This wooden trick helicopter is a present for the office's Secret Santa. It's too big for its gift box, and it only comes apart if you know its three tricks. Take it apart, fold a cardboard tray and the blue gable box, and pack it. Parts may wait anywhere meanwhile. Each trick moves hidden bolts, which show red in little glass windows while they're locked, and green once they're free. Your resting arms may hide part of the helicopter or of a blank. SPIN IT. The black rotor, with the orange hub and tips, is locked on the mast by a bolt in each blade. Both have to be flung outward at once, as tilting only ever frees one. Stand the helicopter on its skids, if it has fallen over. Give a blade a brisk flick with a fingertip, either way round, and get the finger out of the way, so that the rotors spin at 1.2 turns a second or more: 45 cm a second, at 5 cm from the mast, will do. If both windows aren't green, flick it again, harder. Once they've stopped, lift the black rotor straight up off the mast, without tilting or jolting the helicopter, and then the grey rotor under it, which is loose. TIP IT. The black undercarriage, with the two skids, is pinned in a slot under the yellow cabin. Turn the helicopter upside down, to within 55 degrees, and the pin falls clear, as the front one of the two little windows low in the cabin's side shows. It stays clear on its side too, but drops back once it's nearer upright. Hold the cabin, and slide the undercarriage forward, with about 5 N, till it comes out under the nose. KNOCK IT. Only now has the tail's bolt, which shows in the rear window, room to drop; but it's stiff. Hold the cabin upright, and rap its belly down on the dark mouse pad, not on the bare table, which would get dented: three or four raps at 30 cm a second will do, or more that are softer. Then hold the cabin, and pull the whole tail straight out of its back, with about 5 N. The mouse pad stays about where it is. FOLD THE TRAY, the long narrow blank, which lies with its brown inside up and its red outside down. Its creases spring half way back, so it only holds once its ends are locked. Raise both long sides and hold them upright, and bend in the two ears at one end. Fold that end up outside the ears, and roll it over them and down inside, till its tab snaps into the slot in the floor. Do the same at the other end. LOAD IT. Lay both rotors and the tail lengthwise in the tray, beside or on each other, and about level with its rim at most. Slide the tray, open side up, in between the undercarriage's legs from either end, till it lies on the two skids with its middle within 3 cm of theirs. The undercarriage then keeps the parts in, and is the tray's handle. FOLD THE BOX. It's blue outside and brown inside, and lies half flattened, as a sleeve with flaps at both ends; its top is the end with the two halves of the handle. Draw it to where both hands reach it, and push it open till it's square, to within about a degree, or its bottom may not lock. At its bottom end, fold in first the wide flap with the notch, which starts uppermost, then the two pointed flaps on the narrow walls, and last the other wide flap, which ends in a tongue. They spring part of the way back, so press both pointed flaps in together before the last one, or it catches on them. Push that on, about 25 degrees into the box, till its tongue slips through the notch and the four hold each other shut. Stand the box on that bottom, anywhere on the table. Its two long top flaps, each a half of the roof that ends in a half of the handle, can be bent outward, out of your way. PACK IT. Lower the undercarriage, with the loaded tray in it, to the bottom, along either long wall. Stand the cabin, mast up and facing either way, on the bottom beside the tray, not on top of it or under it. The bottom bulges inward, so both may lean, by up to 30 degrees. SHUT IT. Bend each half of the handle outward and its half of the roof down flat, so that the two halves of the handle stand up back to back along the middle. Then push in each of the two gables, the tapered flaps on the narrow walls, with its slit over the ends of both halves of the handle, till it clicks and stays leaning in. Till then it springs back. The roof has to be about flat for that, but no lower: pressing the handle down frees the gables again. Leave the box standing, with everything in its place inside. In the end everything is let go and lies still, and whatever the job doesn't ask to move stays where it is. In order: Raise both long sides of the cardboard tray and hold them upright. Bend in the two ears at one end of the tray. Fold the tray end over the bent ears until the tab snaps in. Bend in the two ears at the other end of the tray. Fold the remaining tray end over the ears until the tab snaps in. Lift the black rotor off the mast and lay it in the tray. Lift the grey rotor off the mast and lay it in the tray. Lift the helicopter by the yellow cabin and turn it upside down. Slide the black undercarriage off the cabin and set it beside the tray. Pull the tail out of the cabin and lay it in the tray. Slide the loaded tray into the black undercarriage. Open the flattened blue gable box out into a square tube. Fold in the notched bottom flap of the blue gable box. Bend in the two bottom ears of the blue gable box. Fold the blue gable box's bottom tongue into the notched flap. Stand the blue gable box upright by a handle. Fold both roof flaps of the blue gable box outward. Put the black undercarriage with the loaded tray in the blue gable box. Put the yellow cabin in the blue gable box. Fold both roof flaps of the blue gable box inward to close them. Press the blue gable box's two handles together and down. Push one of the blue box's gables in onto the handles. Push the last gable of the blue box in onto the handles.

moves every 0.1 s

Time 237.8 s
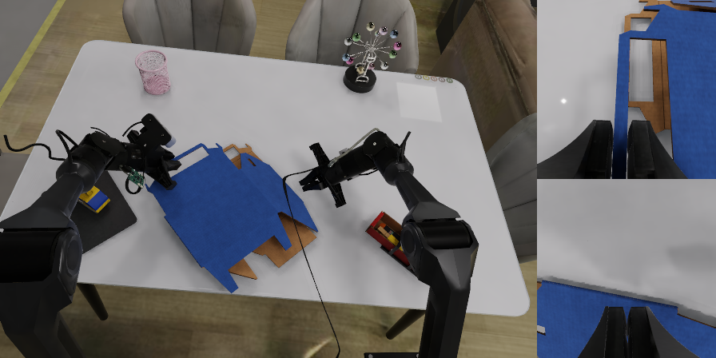C559 R538698365439579502543535417000 L458682369547576545563508423009

R496519504 L512503495495500491500
R497512503 L512502495496501492500
R498507501 L512503495496501492500
R499506501 L513503495495501492500
